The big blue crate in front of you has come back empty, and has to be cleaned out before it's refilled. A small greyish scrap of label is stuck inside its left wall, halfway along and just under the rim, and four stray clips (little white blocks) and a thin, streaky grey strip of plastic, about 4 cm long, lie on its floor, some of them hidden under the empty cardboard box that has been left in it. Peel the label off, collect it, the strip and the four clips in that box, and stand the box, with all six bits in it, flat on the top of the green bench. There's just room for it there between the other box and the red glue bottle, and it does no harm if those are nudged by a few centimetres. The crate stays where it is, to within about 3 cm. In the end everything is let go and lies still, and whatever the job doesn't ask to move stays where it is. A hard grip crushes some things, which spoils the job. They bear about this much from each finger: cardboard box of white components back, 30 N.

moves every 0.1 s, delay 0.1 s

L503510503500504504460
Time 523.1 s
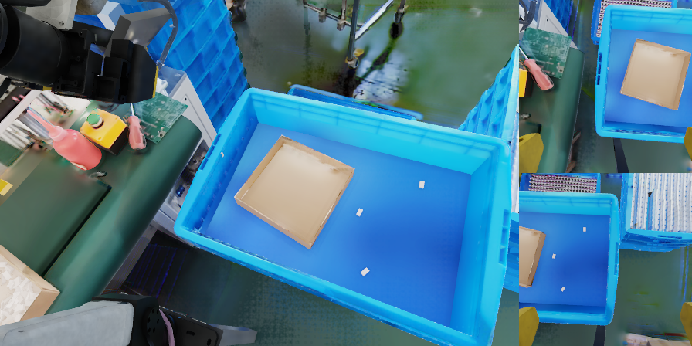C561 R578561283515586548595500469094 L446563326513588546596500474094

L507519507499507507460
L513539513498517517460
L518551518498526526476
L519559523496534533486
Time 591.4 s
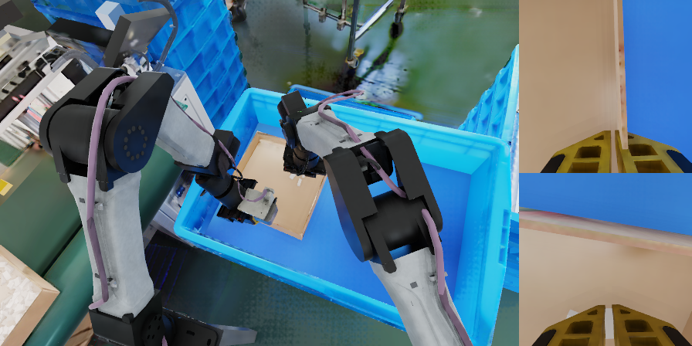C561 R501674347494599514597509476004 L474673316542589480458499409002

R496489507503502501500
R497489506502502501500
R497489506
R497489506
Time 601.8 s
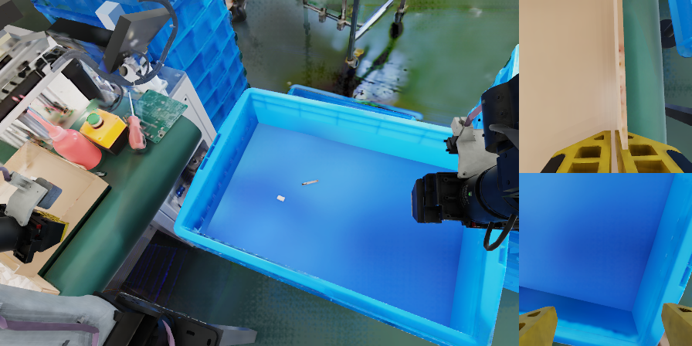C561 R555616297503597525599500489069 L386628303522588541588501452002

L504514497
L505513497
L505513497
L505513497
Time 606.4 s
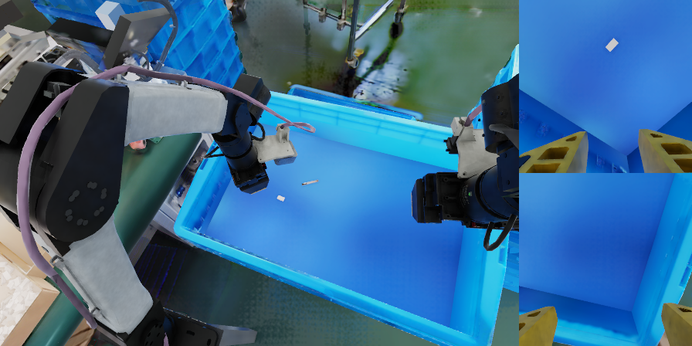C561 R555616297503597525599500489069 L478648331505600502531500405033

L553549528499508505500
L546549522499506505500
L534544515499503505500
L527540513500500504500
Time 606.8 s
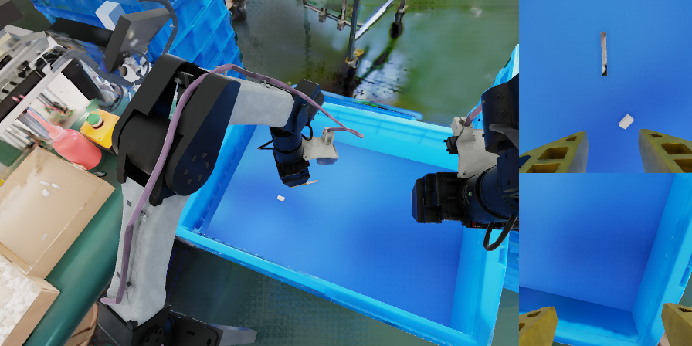C561 R555616297503597525599500489069 L498665340503600499520498402033

L517530509501499504500
L511524507501498504500
L504514505501498503500
L500508504501499503500
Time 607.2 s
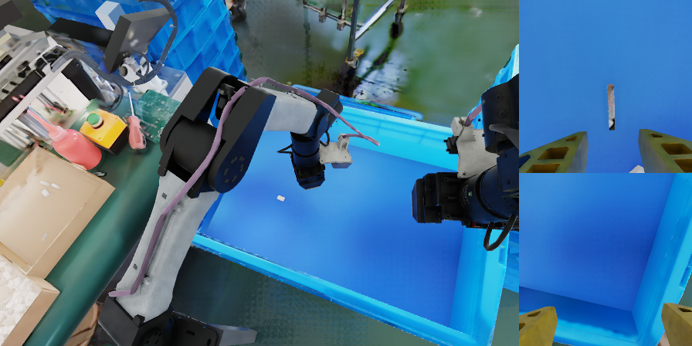C561 R555616297503597525599500489069 L505674342502600498520498402033

L497504502501499503500
L497504503501499503500
L497504503501499503500
L497504503501499503500
L497504502
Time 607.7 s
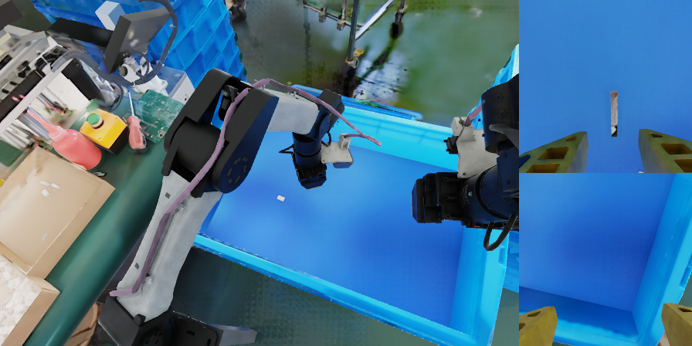C561 R555616297503597525599500489069 L505675343501600499520498402033

L497503500
L498502499
hold
hold
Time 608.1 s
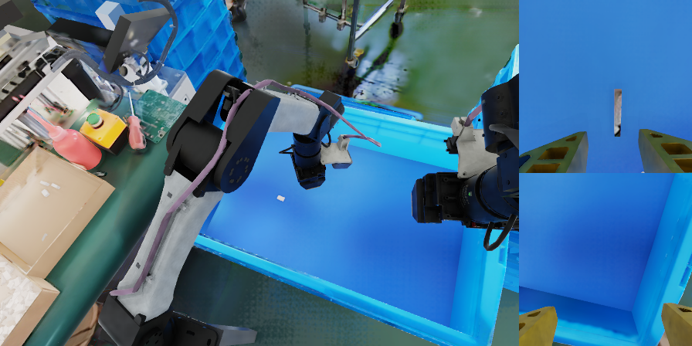C561 R555616297503597525599500489069 L504676343499600499521499402033

hold
hold
L501503498501501500491
L502508496501502499491
L501511495501502499495
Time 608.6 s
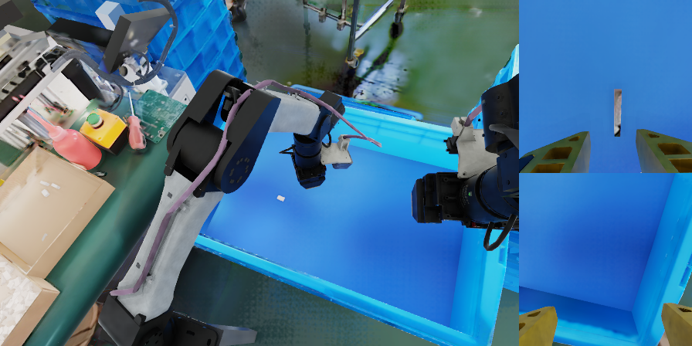C561 R555616297503597525599500489069 L505676343499600499521499402028

L500514494
L499515495
L499514497
L499511498
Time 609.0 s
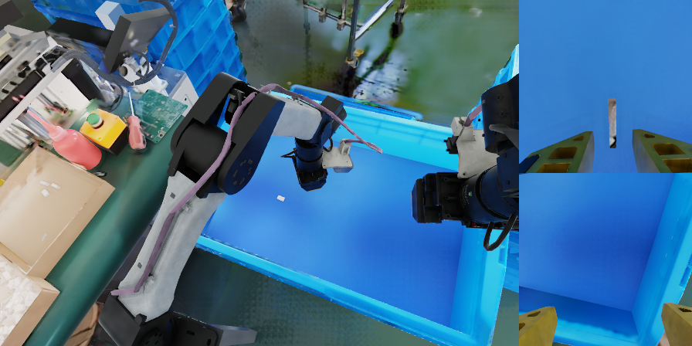C561 R555616297503597525599500489069 L505679342499600500520500402025

L499509498
L500508499
L499508498
L499507498
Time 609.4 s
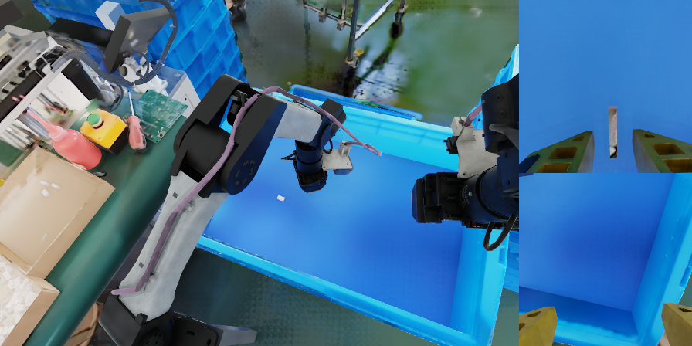C561 R555616297503597525599500489069 L505681342499600500520500402025

L499505498
L499504498
L499504498
L499504498
L499504498
L499504498
L499504498
L499504498500501500495
L499504498500501500495
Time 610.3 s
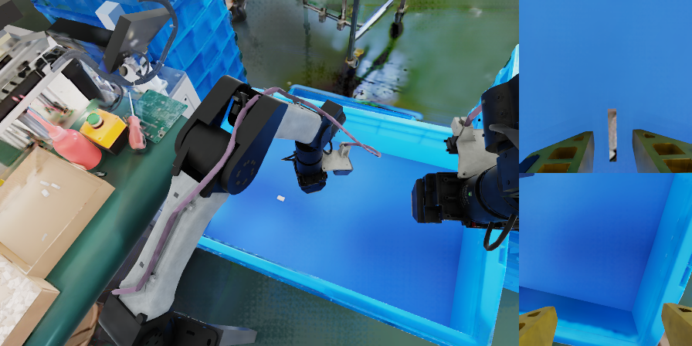C561 R555616297503597525599500489069 L505681342499600500520500402024

L499504499500501500495
L499504500501501499495
L499504500501500499495
L498504500500500500495
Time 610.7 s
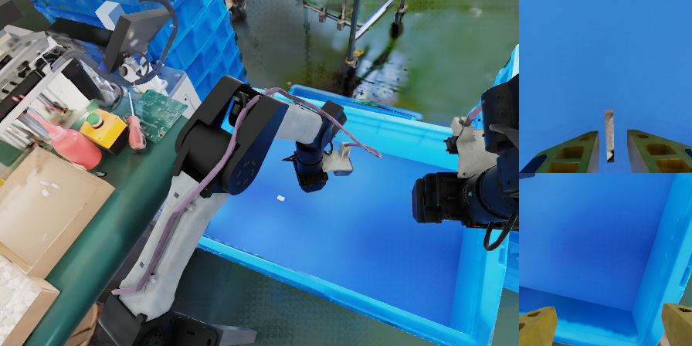C561 R555616297503597525599500489069 L505681341499600500520500402017

L498504500500500500495
L498504500500500500495
L498504500500500500495
L498504500500500500495
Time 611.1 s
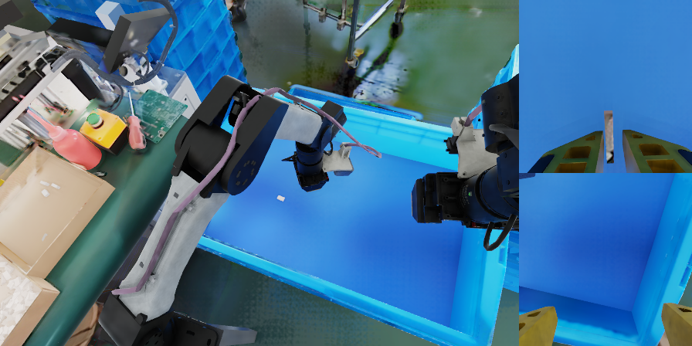C561 R555616297503597525599500489069 L506681341500600500520500402011

L497504500500500500495
L497504500500500501495
L497504499
L497504499
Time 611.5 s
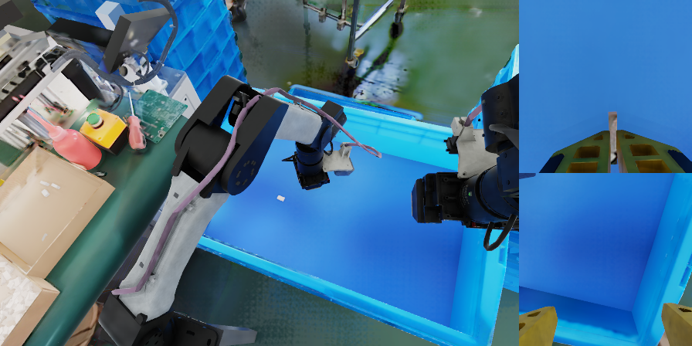C561 R555616297503597525599500489069 L506681341500600500519500402003

L497504500
L497504500
L497504499500500501507
L497504499
L497504499
L497504499
L497504499
L497504499
L497504499
L497504499
L491495496
L485486493
L469468484499498501500
L455451477498495502500
L446435479500484500500
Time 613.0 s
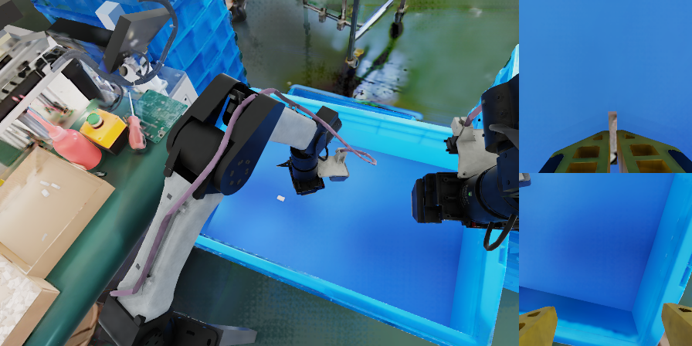C561 R555616297503597525599500489069 L500680335498600498520498402004

L450424491505474497500
L449426491506465497500
L445434486505458498500
L440441478502453499500
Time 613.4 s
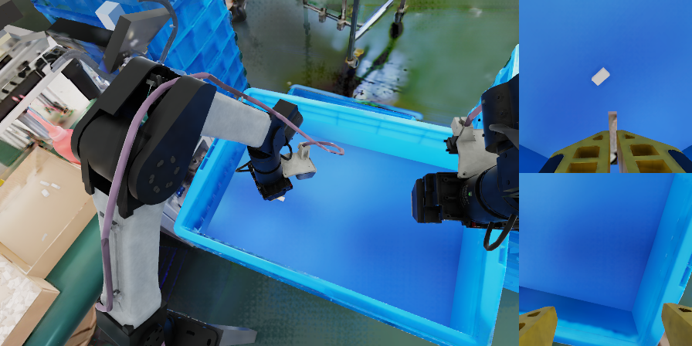C561 R555616297503597525599500489069 L481662328498600498543499410004

L437444473501449499500
L437445472501447499500
L438445471500445499500
L438447470499444500500
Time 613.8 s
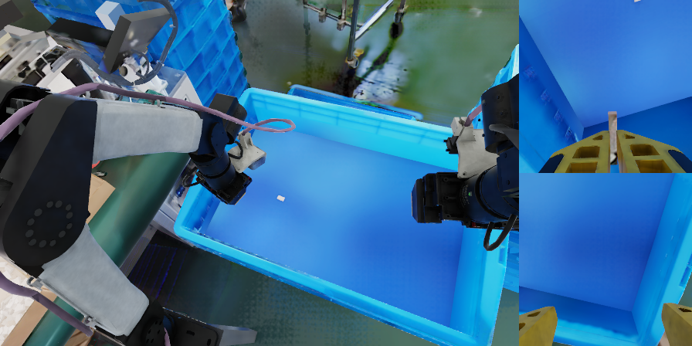C561 R555616297503597525599500489069 L461646320500600500581500441004

L439449466498444500500
L437452463497445499500
L436454462496445499500
L432459466496446499500
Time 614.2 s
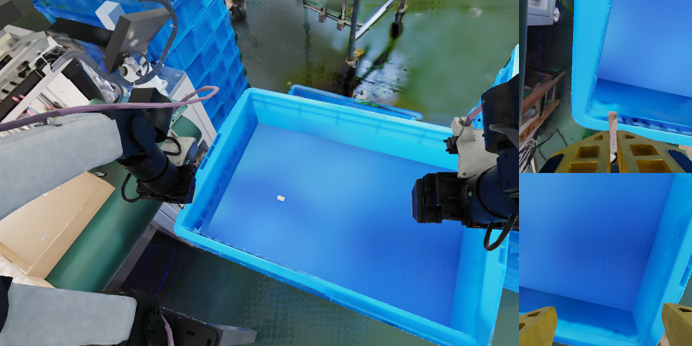C561 R555616297503597525599500489069 L440632314500600503600500495004

L431461469496447498500
L428464481498450499500
L426465491500452499500
L426474501500456499500
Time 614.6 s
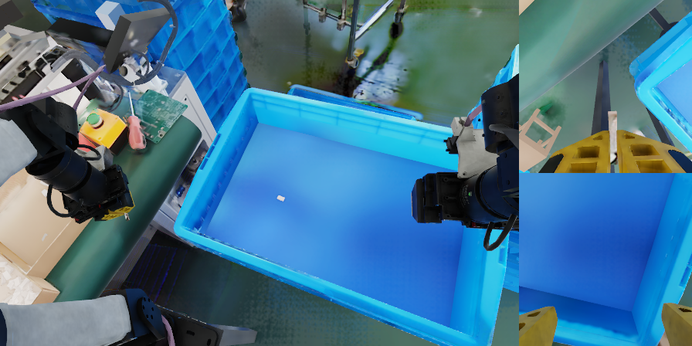C561 R555616297503597525599500489069 L415623307500600500586500552004

L425483506499459499500
L426490511499465499500
L427492514500469500500
L437504513501480500500
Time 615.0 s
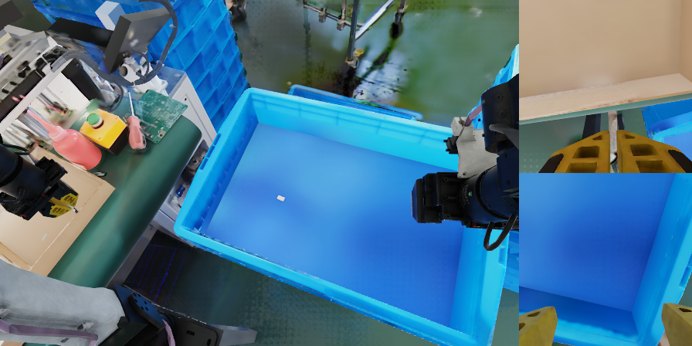C561 R555616297503597525599500489069 L388621310501600499556501583004

L448515510501489500500
L468525505501495500500
L479529505
L487521505503500502500
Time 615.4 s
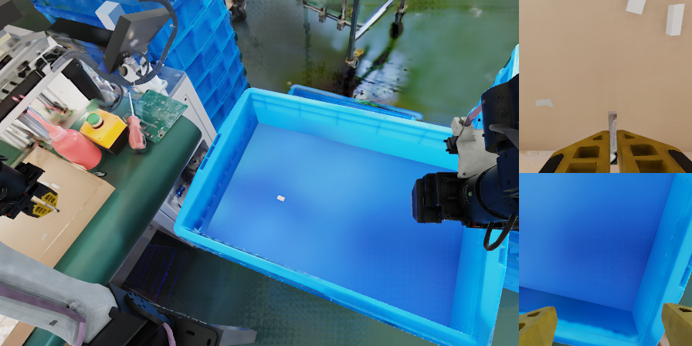C561 R555616297503597525599500489069 L373629313503600497544501590004

L491516503503500502500
L493506501503500502500
L494499500503500502500
L495495500
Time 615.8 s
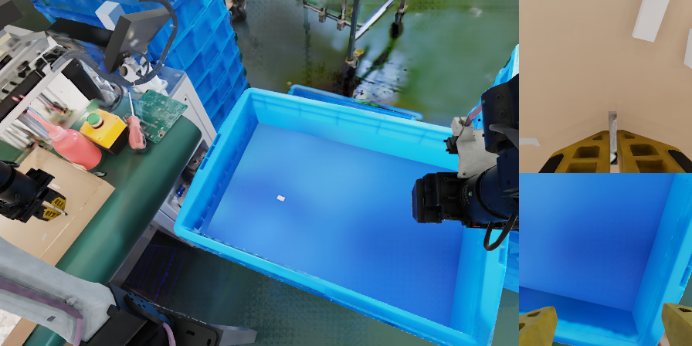C561 R555616297503597525599500489069 L371636314502600498545501590004

L497494499
L498493498
L499493497
L499493498
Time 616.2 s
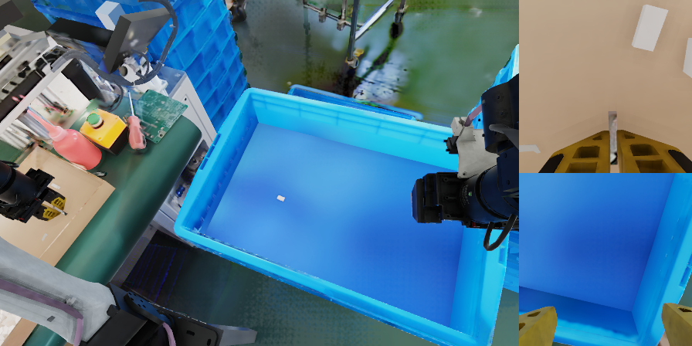C561 R555616297503597525599500489069 L370637315501600499545501589004

L500493499
L501493500
L501493500
L500494500
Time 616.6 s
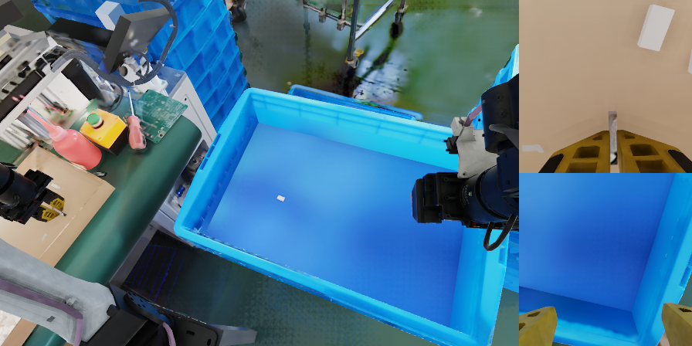C561 R555616297503597525599500489069 L370636314501600499545500590004

L500495500
L499497500
hold
hold
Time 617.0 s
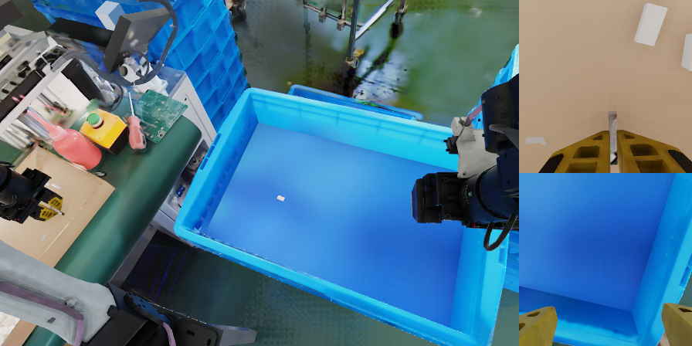C561 R555616297503597525599500489069 L371635314501600500545500589004

hold
hold
L499500501500500500514
L499500501500500500512
L499500501500500500507
